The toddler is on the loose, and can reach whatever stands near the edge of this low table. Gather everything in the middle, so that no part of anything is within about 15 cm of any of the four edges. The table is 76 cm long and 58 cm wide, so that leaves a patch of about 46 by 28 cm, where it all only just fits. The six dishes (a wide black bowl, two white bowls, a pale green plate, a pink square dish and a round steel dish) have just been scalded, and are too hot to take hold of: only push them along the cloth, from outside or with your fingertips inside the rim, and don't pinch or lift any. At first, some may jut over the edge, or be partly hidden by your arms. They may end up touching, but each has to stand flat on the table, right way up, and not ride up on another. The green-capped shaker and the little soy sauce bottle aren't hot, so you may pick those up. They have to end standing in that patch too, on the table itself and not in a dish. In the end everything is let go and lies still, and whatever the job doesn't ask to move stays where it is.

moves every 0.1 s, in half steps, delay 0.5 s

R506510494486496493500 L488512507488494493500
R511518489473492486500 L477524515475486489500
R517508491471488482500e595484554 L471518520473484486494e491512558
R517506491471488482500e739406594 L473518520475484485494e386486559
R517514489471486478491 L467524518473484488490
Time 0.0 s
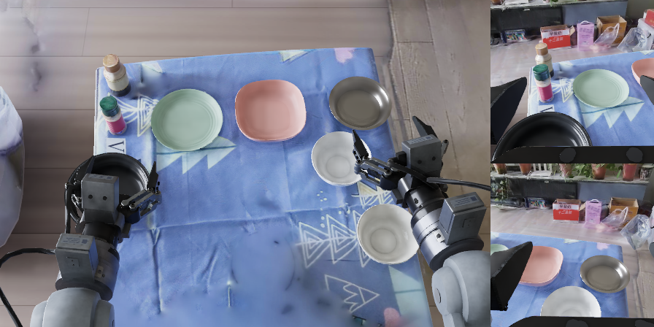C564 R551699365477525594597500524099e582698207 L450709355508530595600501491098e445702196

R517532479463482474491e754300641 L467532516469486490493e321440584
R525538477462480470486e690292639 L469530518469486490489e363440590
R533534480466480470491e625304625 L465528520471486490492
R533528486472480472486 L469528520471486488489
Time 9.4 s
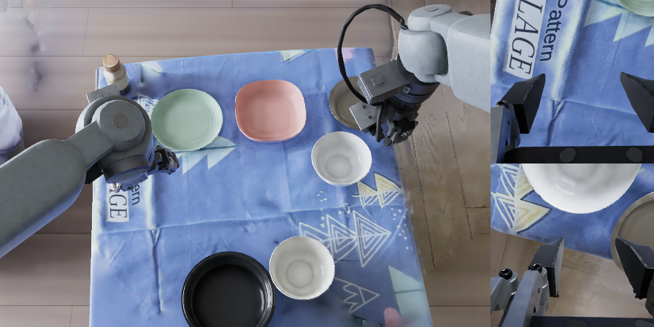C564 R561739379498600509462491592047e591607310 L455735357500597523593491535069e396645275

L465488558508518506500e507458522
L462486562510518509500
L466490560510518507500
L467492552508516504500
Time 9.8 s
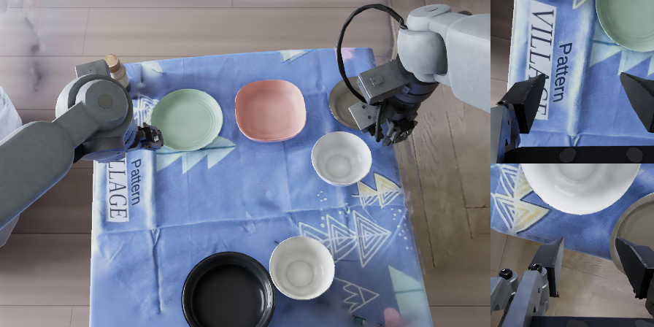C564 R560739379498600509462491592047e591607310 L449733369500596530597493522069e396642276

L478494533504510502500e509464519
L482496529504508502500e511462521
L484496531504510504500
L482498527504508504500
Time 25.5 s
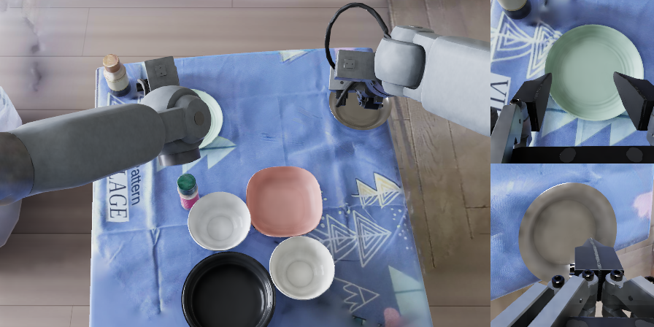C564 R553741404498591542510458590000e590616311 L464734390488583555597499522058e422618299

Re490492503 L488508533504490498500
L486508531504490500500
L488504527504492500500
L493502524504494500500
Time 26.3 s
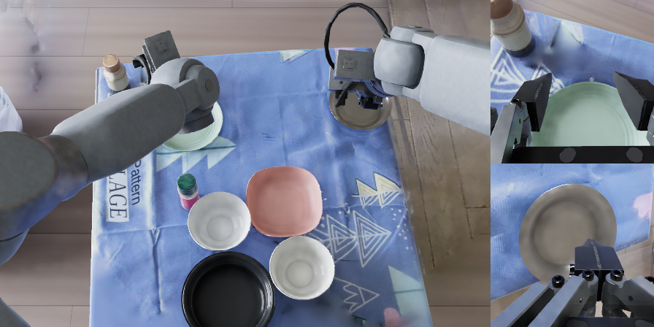C564 R553740404498591542510458590000e589615311 L459739410478578558592496540058e433634302

L493506512
L496502506
L498500504
hold
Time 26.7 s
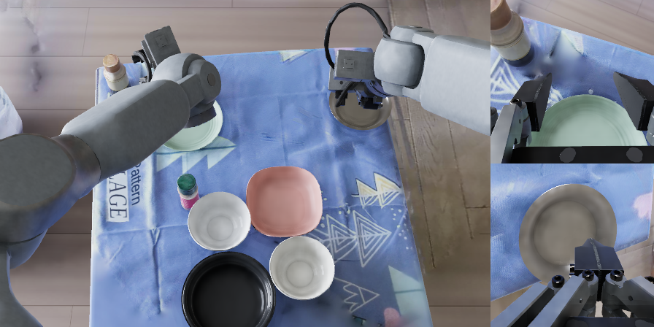C564 R553741404498591542510458590000e589615311 L458739414476577560590495543058e437637302

hold
hold
hold
hold
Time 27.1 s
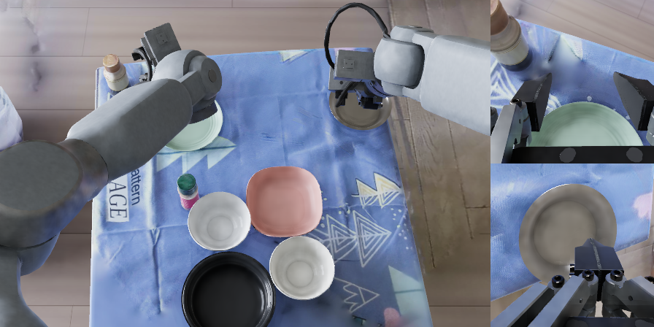C564 R553741404498591542510458590000e589615311 L457740416475577559589494544058e439640302

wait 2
L500526500
L500552500
L496568496
L490566497
L490546495
L496530492e509532488
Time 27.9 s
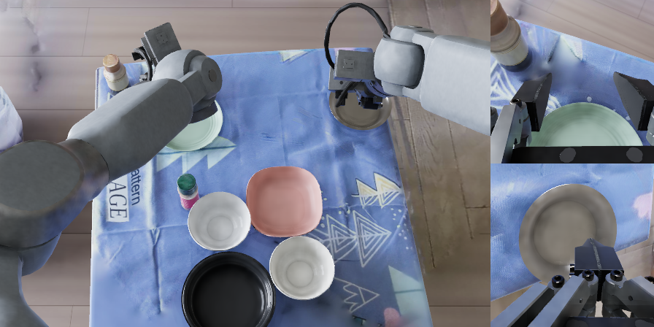C564 R553741404498591542510458590000e589615311 L457741417475576560590494544058e440641302

L509510480e482516491
L522506465
R500524500 L535502454
R500548500 L545502447
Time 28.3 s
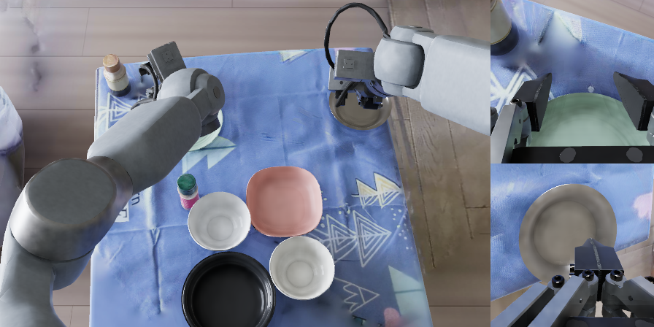C564 R553741404498591542510458590000e589615311 L459753416476577559590494544058e446649300

R498564496496502500500 L550504441
R496564496 L550506441e471510488
R479546491 L548506441e475516487
R461532482498500500500 L546508439
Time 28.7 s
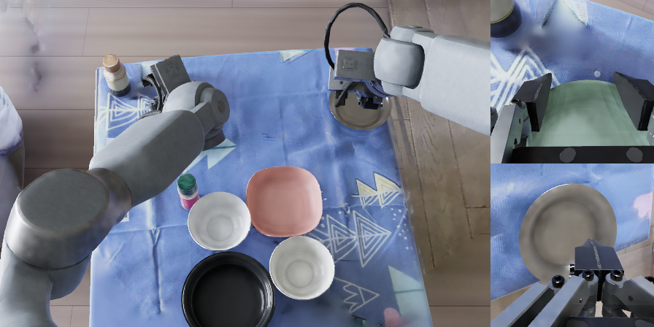C564 R553741404498590543510458590000e589616311 L460755412474576560589495545058e444652299

R441514475494498500500 L543506442
R436504472492496498500 L541508446
R438500470492494498500 L529508458
R438498470492494500500e480502503 L518508467e491516489
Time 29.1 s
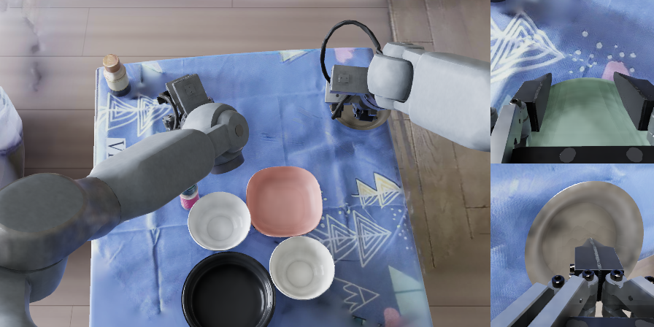C564 R553751404498591541510459591000e585623312 L467754403474576560590495544058e438651298

R440498470492494500500e482504503 L501478488e478504493
R440498472494496500500 L490452503
R457502479 L487452513
R459502480496496500500 L475460521500508500500
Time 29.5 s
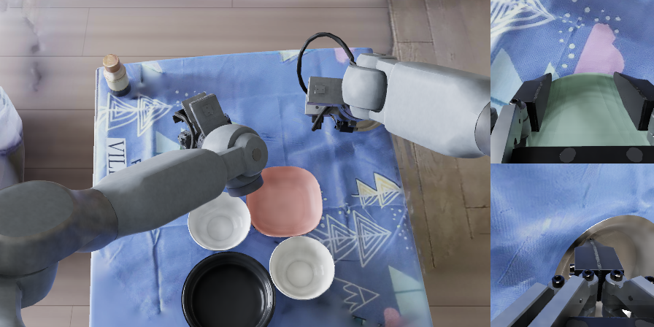C564 R545755399499592538509462592000e580625313 L474754394475576560589494545058e435653297

R457500477494496498500 L459468524498516502500
R459500480496496498500 L454468525500512502500
R457498479496496500500 L458468526500512502509e461482490
R457498477496496498500 L460468528498518500509e459482488
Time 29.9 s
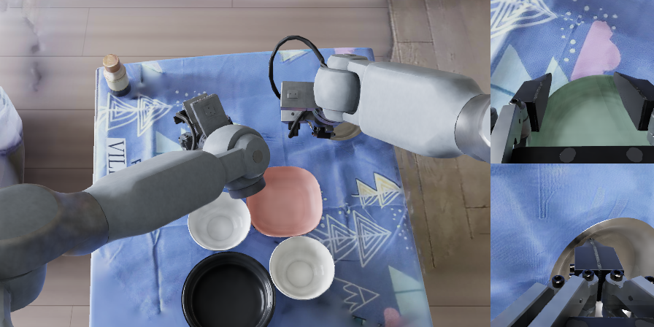C564 R532755394499594534505466594000e575625313 L475749392475576560590494544058e431652296

R459498482 L459474524498512500507
R455498479496496502500e490508499 L454470527500512502508
R455498477496496504500e494508500 L460468530500518502506
R461500480496496504500 L452470527500510502500
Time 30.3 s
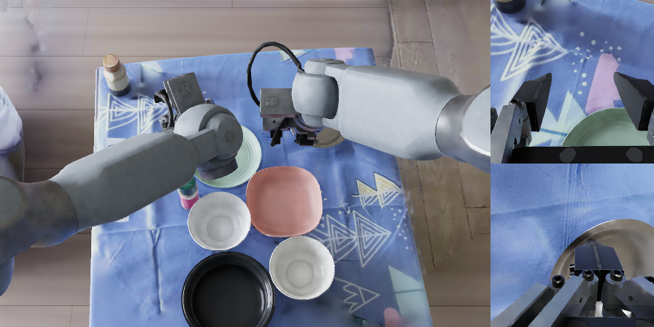C564 R525755390499595531502469595000e571625314 L468743396480577561593496536059e424646295

R461502478496496504500 L450472527500510502506
R453500475496494506500 L456470529498516502505
R463500480496496506500 L450472527500510504500
R469500482496496504500 L446472531500510504500e482488491
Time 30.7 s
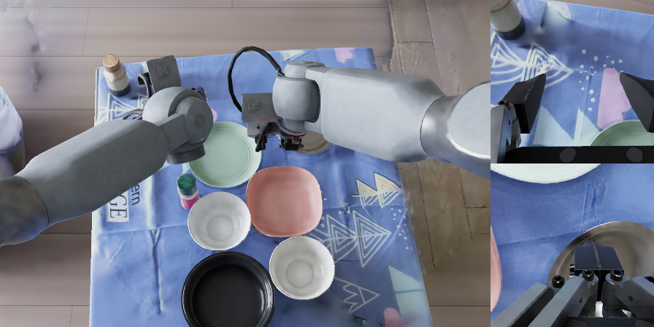C564 R517755386499596529499471596000e568626314 L462738401488578562597496524070e418643293

R475500487 L450478529498518502500e482488491
R477500489 L450480525500508500500
R504476496 L444486529500508502500
R528452504 L454496531498518502500
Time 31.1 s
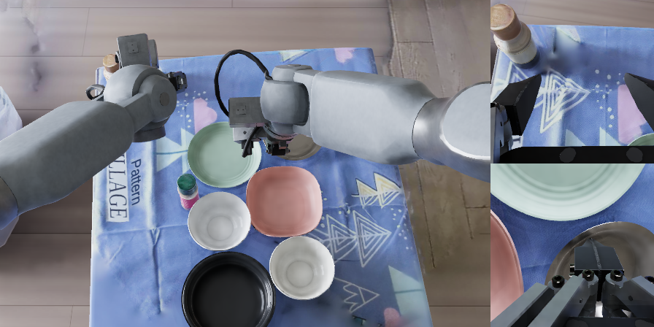C564 R511754383496596528497472596000e566626314 L455733406493578562599497515076e414638292

R526458508 L450494525500510504500
R536466506498500498533 L446494527502508504500
R550472495494500498533 L454500529500516502500
R548474505498500498527e540482496 L448498525500510504500
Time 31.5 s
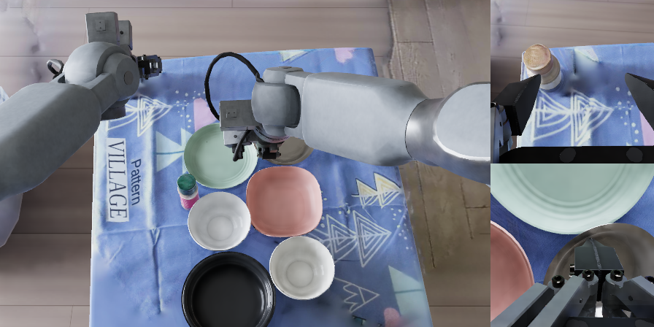C564 R506754381494596526496474596000e565626314 L445728412497578562600498507077e410635291

R552474507500500498540e540482496 L463492516
R550472497496500498540 L494496506
R542474500498500498533 L504500500
R548474505498500498540 Le506486506
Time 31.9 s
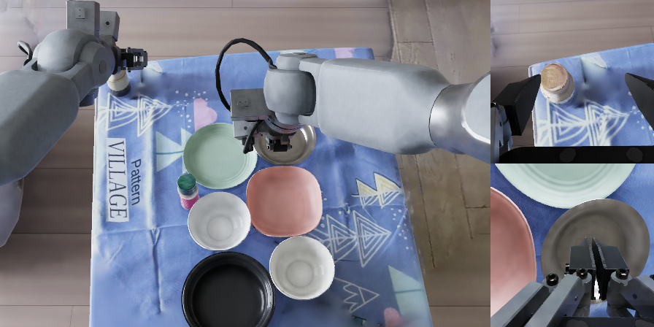C564 R512747381494597524495476597014e571619314 L439728417505579561600499493077e412634292

R554472499496500498530 Le506484506
R548476505498502498519 L498496502
R544476507500502498506 L502496502
R542478498
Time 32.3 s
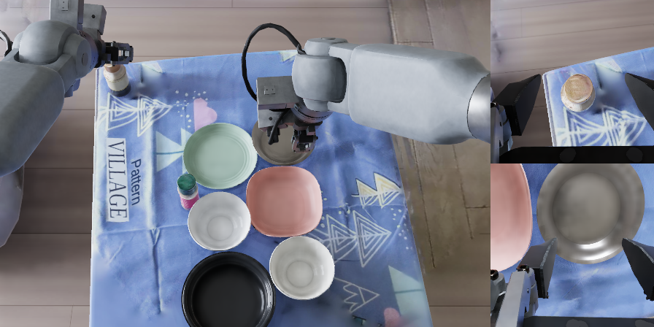C564 R523741382496597523495476597064e578614314 L434727420505579562600501491077e413633293

R548476501498500498500
R530484502
R520488499
R522488499e500478498
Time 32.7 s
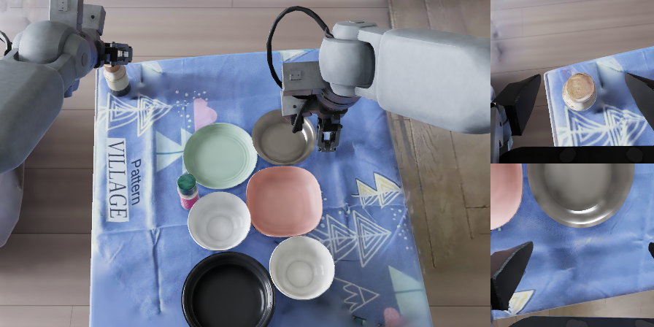C564 R532736383497597523496477597098e583610312 L433728420505579561600501491077e414631294

R526488502498500498500e498476498 Le506488504
R524490503 Le508488506
R512492501
R514492501
